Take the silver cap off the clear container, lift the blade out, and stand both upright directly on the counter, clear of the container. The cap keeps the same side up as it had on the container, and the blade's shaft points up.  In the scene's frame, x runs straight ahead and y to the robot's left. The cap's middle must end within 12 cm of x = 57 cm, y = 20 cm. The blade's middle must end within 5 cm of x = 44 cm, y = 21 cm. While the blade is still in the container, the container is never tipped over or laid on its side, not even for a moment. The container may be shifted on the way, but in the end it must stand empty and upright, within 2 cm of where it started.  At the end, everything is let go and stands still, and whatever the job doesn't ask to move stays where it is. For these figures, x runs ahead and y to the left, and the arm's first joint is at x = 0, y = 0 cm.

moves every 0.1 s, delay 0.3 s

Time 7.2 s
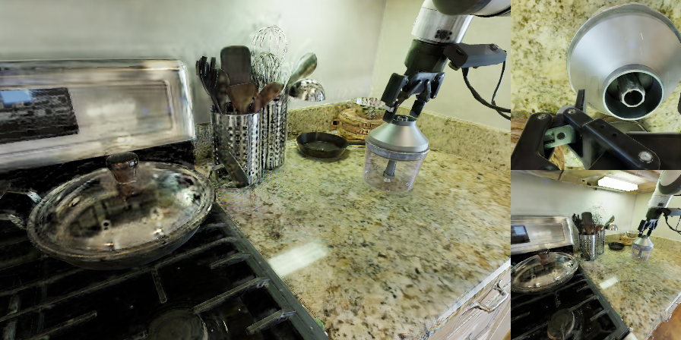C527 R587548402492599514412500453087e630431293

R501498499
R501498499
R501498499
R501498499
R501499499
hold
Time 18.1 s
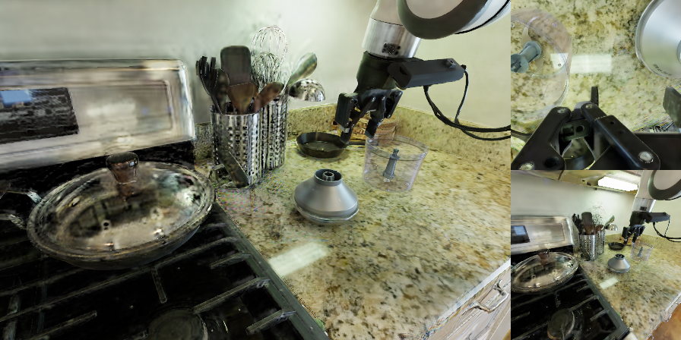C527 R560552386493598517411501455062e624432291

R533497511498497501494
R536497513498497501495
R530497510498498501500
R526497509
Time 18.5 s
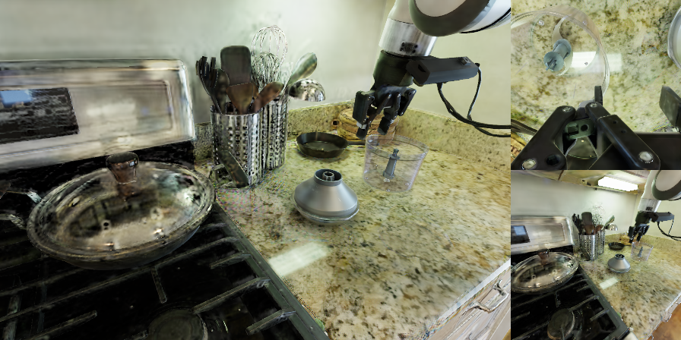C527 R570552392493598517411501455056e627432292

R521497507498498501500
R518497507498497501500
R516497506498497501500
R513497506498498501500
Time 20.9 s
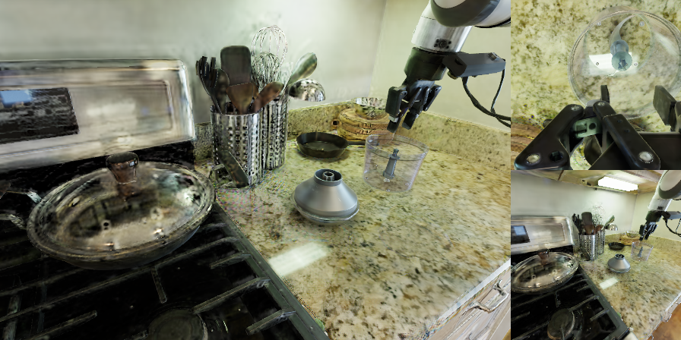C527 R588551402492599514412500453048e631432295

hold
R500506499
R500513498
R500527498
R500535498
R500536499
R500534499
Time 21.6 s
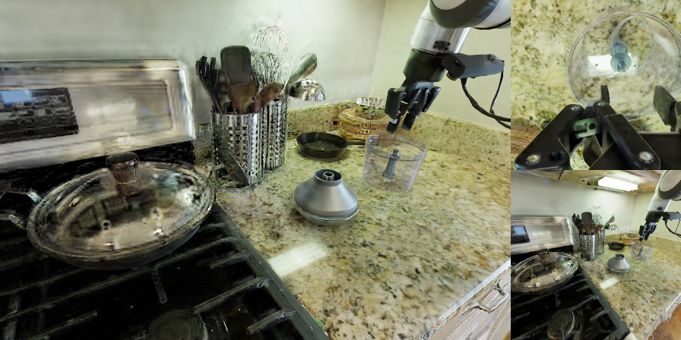C527 R588553402492599514412499453048e630433296

R500528500
R500522500
R500517500503500501500
R500513500503500500500
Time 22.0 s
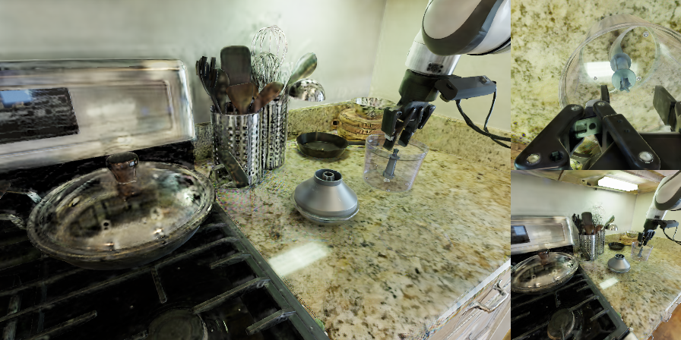C527 R588563401492599512412499453048e629435300

R500510499
R500510499
R500510499
R500510499
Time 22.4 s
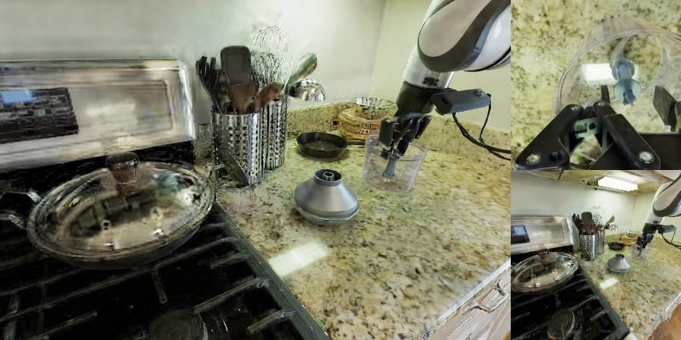C527 R588568401492599512411499453048e628437303

R500510499
R500507499
R500504499
hold
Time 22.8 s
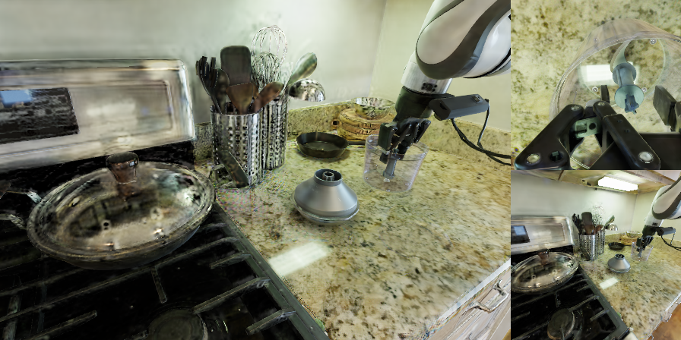C527 R588571401492599512411499454048e628438304

hold
hold
hold
hold
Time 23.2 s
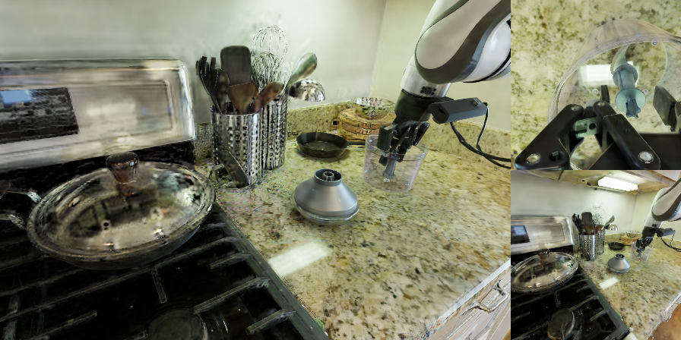C527 R588572401492599513411499454048e627439305

R501498499
R501498500
R502497500
R502497500
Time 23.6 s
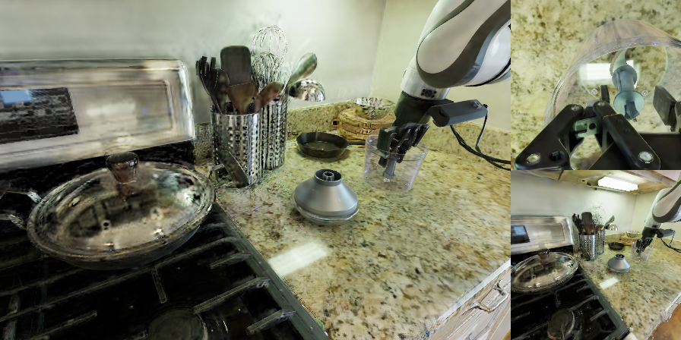C527 R587573401492599515412500453048e627439305

R502498500
R501498499
hold
hold
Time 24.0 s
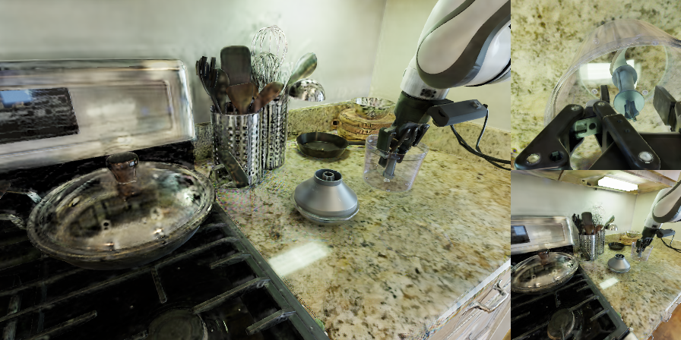C527 R588573401492599515412500453048e627439305

hold
hold
hold
hold
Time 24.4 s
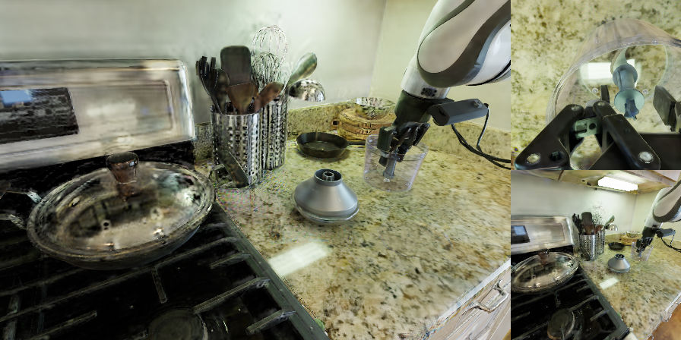C527 R588572401492599515412500453048e627439305

hold
R500500500500500500460
R500500500500500500460
R500500500500500500460
R500500500500500500465
R500500500500500500472
R500500500500500500472
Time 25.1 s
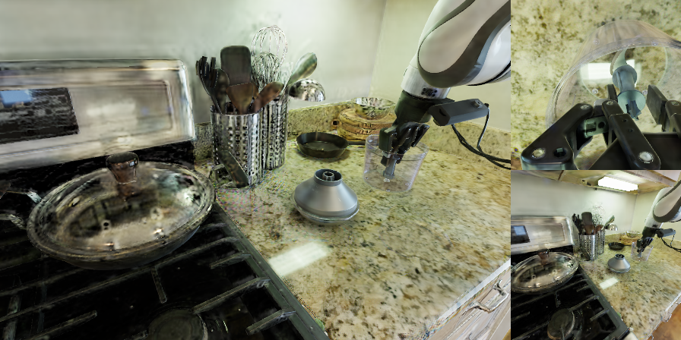C527 R588572401492599515412500453035e627439305

R500500500500500500472
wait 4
R502495498
R503490497
R503480497
R502472497
R502458498
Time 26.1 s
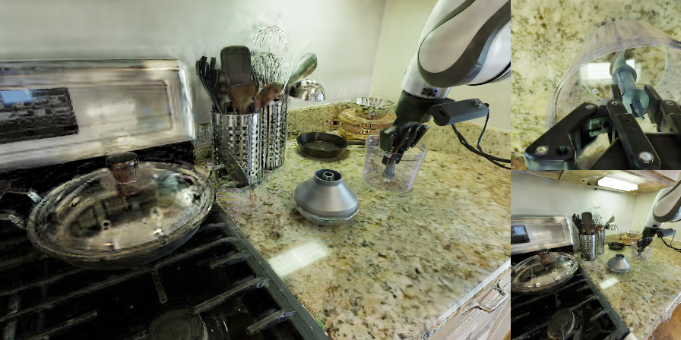C527 R588572401492599515412500453027e627438304

R501447499
R500441500
R499438501
R499450502
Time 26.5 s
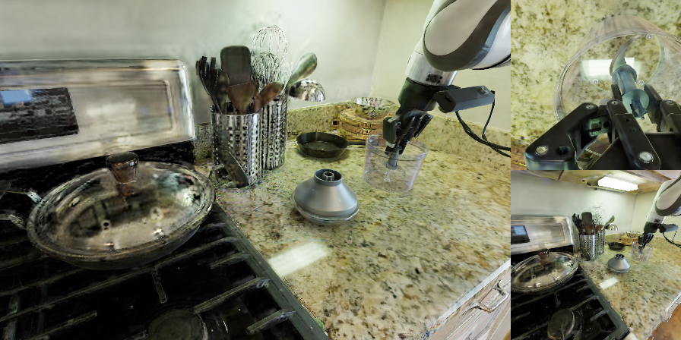C527 R588564401492598516412501453027e629435300

R499463502
R498481502
R498494502
R498500503
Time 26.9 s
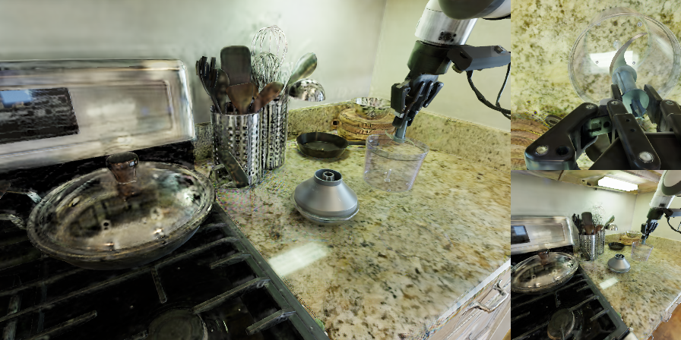C527 R588547401493598516412501453027e632430291

R497502504
R497501504
R497501504
R497501504
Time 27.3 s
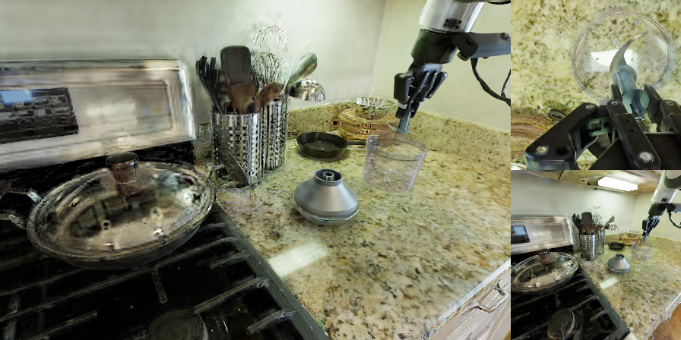C527 R589543400493598516412501453027e632429289

R497501505
R497502504
R498502503
R498502502
hold
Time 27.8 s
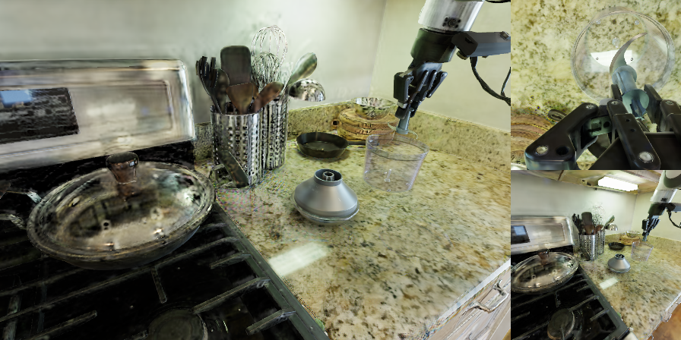C527 R588543401493599516411501454027e632430289

hold
hold
hold
hold
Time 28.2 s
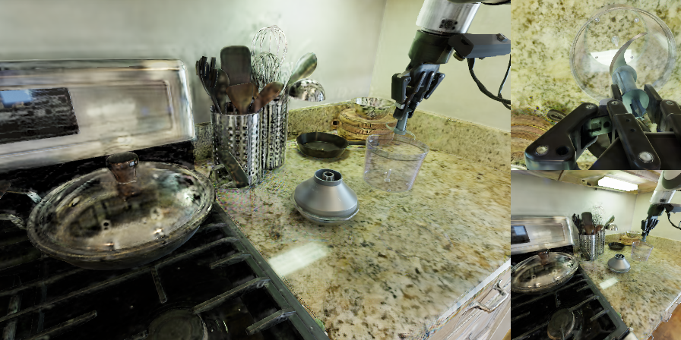C527 R588544401492599515411500454027e632430291

hold
hold
hold
hold
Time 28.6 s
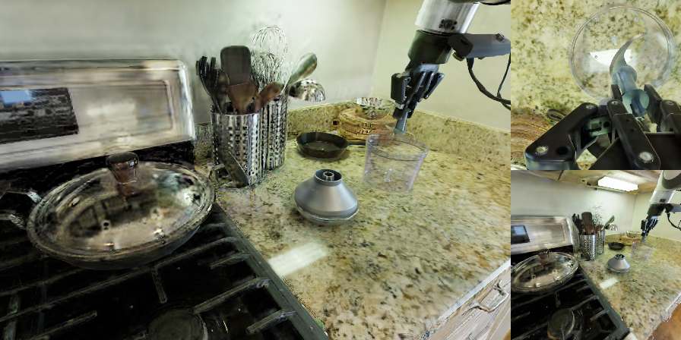C527 R588544401492599515411500454027e632430291

hold
R497499493
R494499488
R487499475
R482499464
R483498463
